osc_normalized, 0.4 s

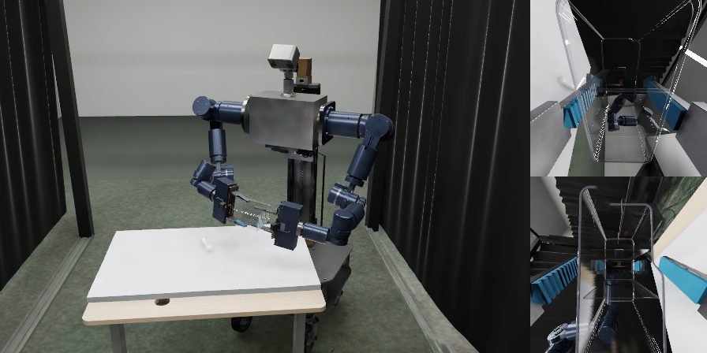R 536 33 211, 38 92 -8, 7 -12 -99, 92. L 536 81 205, 8 -99 12, -6 11 99, 61. Base. Camera 1899 775 918, -85 -41 -34, -44 90 0

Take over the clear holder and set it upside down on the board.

[-0.116, -0.275, 0.025, -0.091, -0.054, 0.046, -0.99, -0.047, 0.178, -0.039, 0.244, 0.007, -0.014, 0.55, 0.000, 0.000, 0.000]
